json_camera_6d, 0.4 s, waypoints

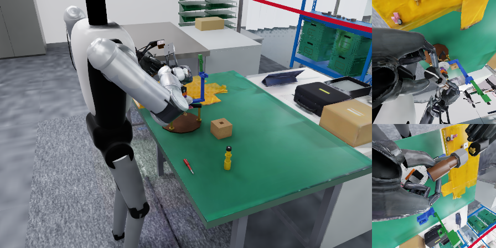R -53 -244 1446, -41 14 90, 87 -24 43, 28, tips 70 133 65, 40 134 144, 26 99 68, 2 107 72, -20 113 68. L -122 -306 1544, 64 28 -72, -61 -38 -69, 29, tips 51 -125 90, 6 -131 147, -8 -97 68, -29 -99 69, -49 -97 67. Camera 768, 0 -86 -51
{"right": {"position": [-0.053, -0.244, 1.446], "rotation": [-0.276, -0.961, 0.025, 0.870, -0.238, 0.431], "gripper": 0.028, "thumb": [0.070, 0.133, 0.065], "index": [0.040, 0.134, 0.144], "middle": [0.026, 0.099, 0.068], "ring": [0.002, 0.107, 0.072], "little": [-0.020, 0.113, 0.068]}, "left": {"position": [-0.122, -0.306, 1.544], "rotation": [0.469, -0.880, 0.076, -0.611, -0.385, -0.692], "gripper": 0.029, "thumb": [0.051, -0.125, 0.090], "index": [0.006, -0.131, 0.147], "middle": [-0.008, -0.097, 0.068], "ring": [-0.029, -0.099, 0.069], "little": [-0.049, -0.097, 0.067]}}

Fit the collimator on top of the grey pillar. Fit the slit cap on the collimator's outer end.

{"right": {"position": [-0.054, -0.246, 1.447], "rotation": [-0.263, -0.964, 0.031, 0.870, -0.223, 0.439], "gripper": 0.000, "thumb": [0.070, 0.133, 0.065], "index": [0.040, 0.134, 0.143], "middle": [0.026, 0.099, 0.068], "ring": [0.002, 0.107, 0.071], "little": [-0.020, 0.113, 0.068]}, "left": {"position": [-0.122, -0.306, 1.544], "rotation": [0.473, -0.879, 0.065, -0.614, -0.382, -0.690], "gripper": 0.000, "thumb": [0.051, -0.124, 0.090], "index": [0.006, -0.131, 0.147], "middle": [-0.008, -0.097, 0.068], "ring": [-0.029, -0.099, 0.069], "little": [-0.049, -0.097, 0.067]}}
